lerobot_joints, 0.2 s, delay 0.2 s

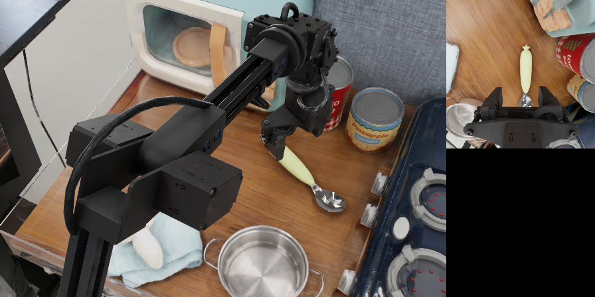R joints -4 34 -18 1 73 114, 424 -27 80, 1 0 -100, 88 -48 1, 55. Camera 4 -137 613, 55 26 -79, 43 -90 0
{"j1.pos": -4.3, "j2.pos": 34.3, "j3.pos": -18.2, "j4.pos": 1.3, "j5.pos": 73.1, "j6.pos": 114.4, "grip.pos": 98}

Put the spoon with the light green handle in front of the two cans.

{"done": true}
